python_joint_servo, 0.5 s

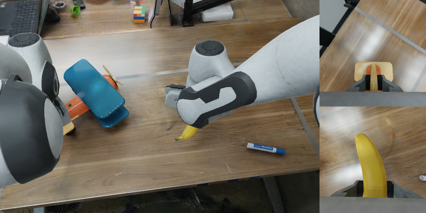R joints -14 15 27 -137 -12 150 85, 481 -128 117, -2 1 -100, -30 -95 -1, 36. L joints -6 16 12 -128 1 142 -72, 538 316 142, -4 6 -100, 85 53 0, 10. Camera 5 57 882, 56 -8 -82, -14 -99 0
right.servo_j([-0.253, 0.267, 0.467, -2.398, -0.206, 2.612, 1.477])
right.gripper.move(0.036)
left.servo_j([-0.103, 0.285, 0.206, -2.231, 0.020, 2.484, -1.265])
left.gripper.move(0.010)

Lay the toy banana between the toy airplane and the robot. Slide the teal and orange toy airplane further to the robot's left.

right.servo_j([-0.159, 0.156, 0.539, -2.486, -0.161, 2.612, 1.711])
right.gripper.move(0.033)
left.servo_j([-0.034, 0.378, 0.161, -2.092, -0.001, 2.452, -0.985])
left.gripper.move(0.006)
